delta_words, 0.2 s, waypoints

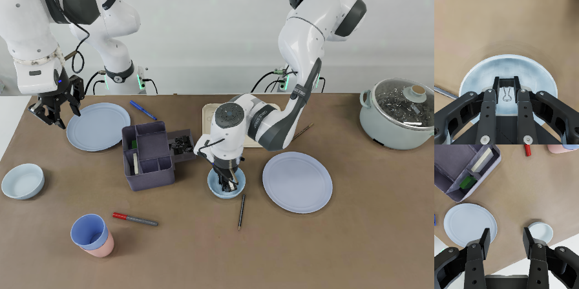R -367 594 501, -6 100 -1, -51 -4 -86, 48. L 39 868 462, 0 100 0, -35 0 94, 24. Camera 886, 2 81 58, 100 -2 0

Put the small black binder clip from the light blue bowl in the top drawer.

R right 0 tipaway 0 open 1 L right 1 down 2 away 5 tipaway 0 close 24
